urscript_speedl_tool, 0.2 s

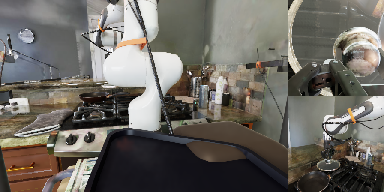R -211 106 1069, 1 100 -3, -97 0 -24, 44. Camera 295, 0 20 98, 100 2 0

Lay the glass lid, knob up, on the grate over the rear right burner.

speedl(in_tool([-0.002, -0.129, 0.005, -0.01, 0.03, -0.07]), a=5)
rq_move(245)
